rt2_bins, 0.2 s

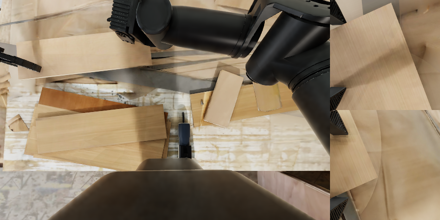R 478 116 55, 33 4 -94, -26 -96 -13, 103. L 354 583 48, -3 -9 -100, -25 -96 10, 103. Camera 146 14 561, 5 -2 -100, 0 -100 2

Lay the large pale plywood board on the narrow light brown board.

0 128 128 128 127 127 127 0 128 128 128 128 127 128 1
